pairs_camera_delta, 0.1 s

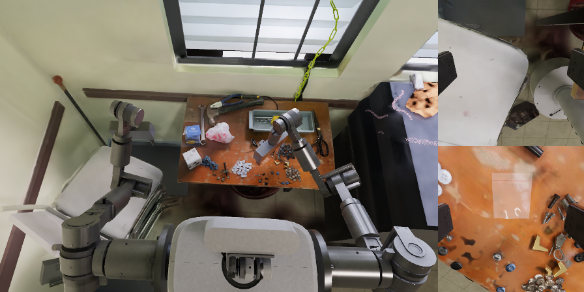R 229 52 1281, 0 41 91, 75 -60 27, 94. L -356 -17 1202, 0 36 93, 100 2 -1, 94. Camera 1251, 0 -39 -92

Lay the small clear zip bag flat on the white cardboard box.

R: position x=+2 y=-4 z=+0 rotation rx=+0.5 ry=+0.4 rz=+0.0 | L: position x=-1 y=-3 z=+0
